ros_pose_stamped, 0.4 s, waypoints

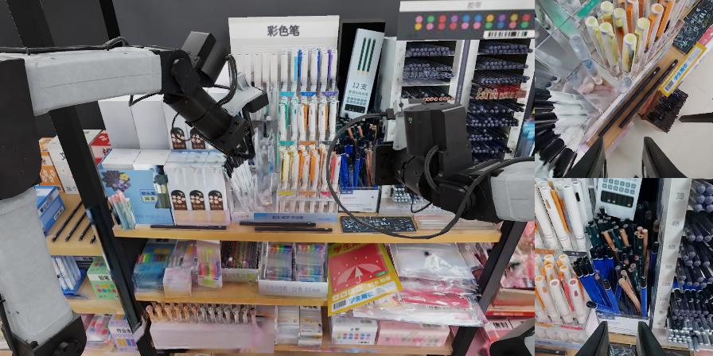R 341 -184 222, 94 11 -32, 11 -99 -1, 18. L 374 75 210, 39 -46 -80, -75 -67 2, 24. Camera -251 -6 570, 83 5 -56, 5 -100 -3
right_pose: {position: {x: 0.3414, y: -0.1843, z: 0.2216}, orientation: {x: -0.811, y: -0.043, z: -0.582, w: 0.035}}
right_gripper: {position: 0.0181}
left_pose: {position: {x: 0.3742, y: 0.0755, z: 0.2095}, orientation: {x: 0.866, y: -0.384, z: 0.287, w: 0.141}}
left_gripper: {position: 0.0240}

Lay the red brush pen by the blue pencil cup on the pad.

right_pose: {position: {x: 0.3410, y: -0.1488, z: 0.1542}, orientation: {x: -0.777, y: -0.046, z: -0.627, w: 0.031}}
right_gripper: {position: 0.0182}
left_pose: {position: {x: 0.4073, y: 0.0308, z: 0.1872}, orientation: {x: 0.843, y: -0.407, z: 0.316, w: 0.155}}
left_gripper: {position: 0.0229}
